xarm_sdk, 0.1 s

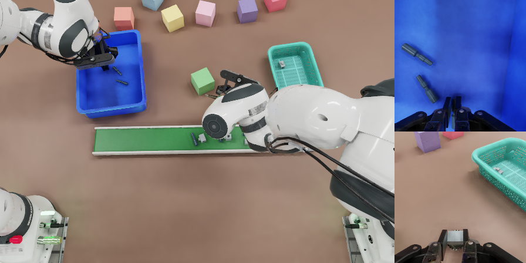R 425 -131 30, 65 -29 -71, -40 -92 0, 23. L 535 353 20, 0 0 -100, -22 98 0, 8. Camera -86 0 1038, 34 2 -94, 0 -100 -2
right.set_servo_cartesian([425.2, -131.4, 30.1, 179.6, -45.0, -23.3])
right.set_gripper_position(226)
left.set_servo_cartesian([534.5, 353.3, 20.4, 179.8, -0.2, -167.3])
left.set_gripper_position(74)

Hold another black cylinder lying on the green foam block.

right.set_servo_cartesian([423.2, -131.8, 26.2, 180.0, -44.9, -23.1])
right.set_gripper_position(4)
left.set_servo_cartesian([534.7, 353.3, 20.3, 179.8, -0.2, -166.8])
left.set_gripper_position(0)
